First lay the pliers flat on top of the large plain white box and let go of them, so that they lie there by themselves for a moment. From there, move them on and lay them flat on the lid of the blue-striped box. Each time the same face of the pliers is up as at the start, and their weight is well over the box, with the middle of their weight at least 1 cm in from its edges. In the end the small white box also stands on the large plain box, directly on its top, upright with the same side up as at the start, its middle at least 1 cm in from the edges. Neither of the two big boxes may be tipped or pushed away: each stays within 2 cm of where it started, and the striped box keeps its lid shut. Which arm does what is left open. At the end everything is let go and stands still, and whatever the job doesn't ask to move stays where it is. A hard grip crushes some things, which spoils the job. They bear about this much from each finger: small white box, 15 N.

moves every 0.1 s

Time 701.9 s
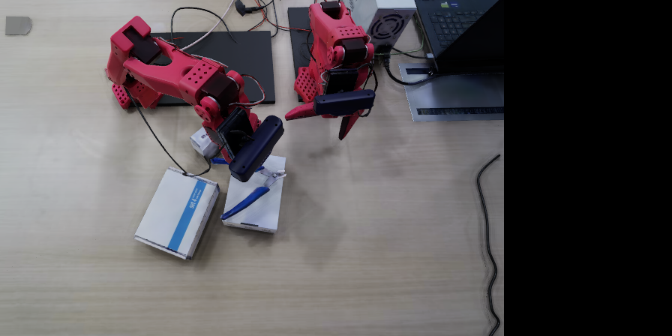C571 R501612292521596481475486404011 L541624310506591458598503520116

hold
R487499493500506500490
R473499486500511500490
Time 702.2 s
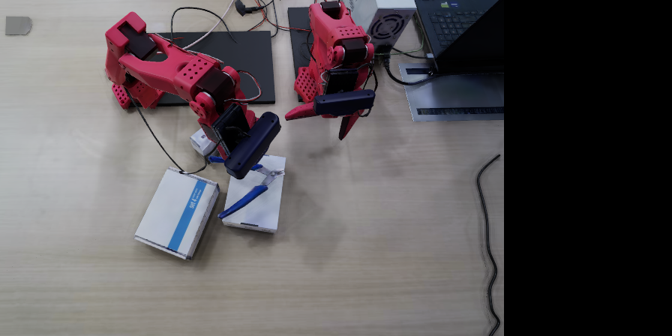C571 R499610291522595479471486405011 L541624310506591458598503520116

R476501487501510501490
R475505489502511502490
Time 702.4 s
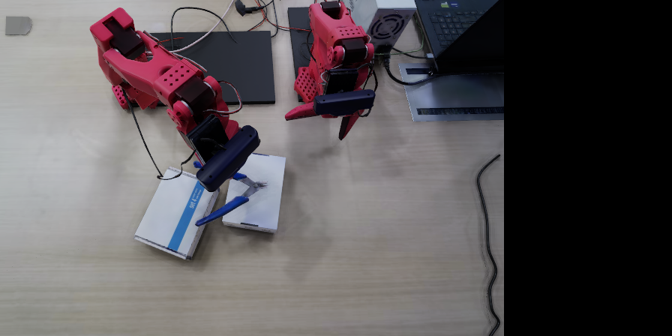C571 R494611289520596478464486408011 L541624310506591458598503520116

R471503488500513500490
R470504487501513500490
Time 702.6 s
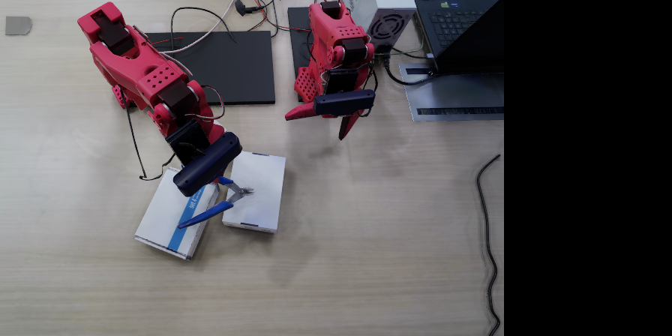C571 R488611286518595476456486411011 L541624310506591458598503520116

R474507490501512501490
R475507490501511500490
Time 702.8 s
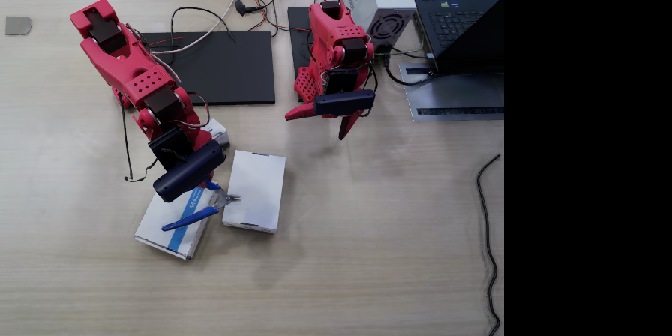C571 R483612284516595475450486415011 L541624310506591458598503520116

R476507491501511501490
R482506494501508501490
